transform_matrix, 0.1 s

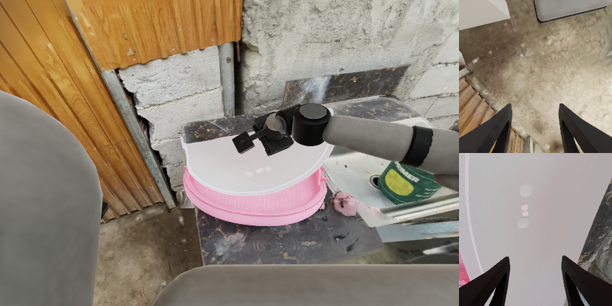R 538 -45 201, 37 7 -93, 84 41 36, 49. L 300 392 174, -4 -17 -99, -97 22 0, 44. Base. Camera 65 60 663, 69 0 -72, 0 -100 -1
right matrix: -0.408 0.837 0.366 0.538 0.908 0.412 0.071 -0.045 -0.091 0.361 -0.928 0.201; gripper: 0.049
left matrix: -0.219 -0.975 -0.037 0.300 -0.960 0.223 -0.168 0.392 0.172 -0.001 -0.985 0.174; gripper: 0.044
base: 0.000 0.000 0.000

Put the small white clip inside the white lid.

right matrix: -0.405 0.843 0.354 0.536 0.910 0.409 0.067 -0.047 -0.088 0.350 -0.933 0.199; gripper: 0.050
left matrix: -0.221 -0.975 -0.037 0.300 -0.960 0.224 -0.167 0.392 0.171 -0.002 -0.985 0.174; gripper: 0.045
